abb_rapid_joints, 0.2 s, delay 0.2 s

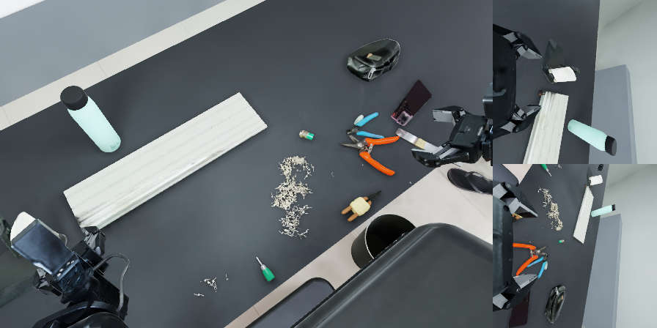R joints 42 -11 -55 -140 -11 43 62, 255 -442 200, 77 29 -57, 36 -93 0, 107. L joints -1 2 8 -134 28 84 37, 464 293 163, 72 28 -64, 28 -95 -11, 95. Camera 171 64 821, 34 -23 -91, -57 -82 0
T_ROB_R: MoveAbsJ [41.9,-11.1,-54.8,-140.4,-10.6,43.2,62.1], vmax, fine, tool0;
T_ROB_R: g_MoveTo 106.6;
T_ROB_L: MoveAbsJ [-1.2,2.2,7.7,-134.2,28.0,84.3,36.8], vmax, fine, tool0;
T_ROB_L: g_MoveTo 95.3;

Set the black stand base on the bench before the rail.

T_ROB_L: MoveAbsJ [-17.6,0.5,7.1,-105.3,30.6,71.1,55.1], vmax, fine, tool0;
T_ROB_L: g_MoveTo 94.8;
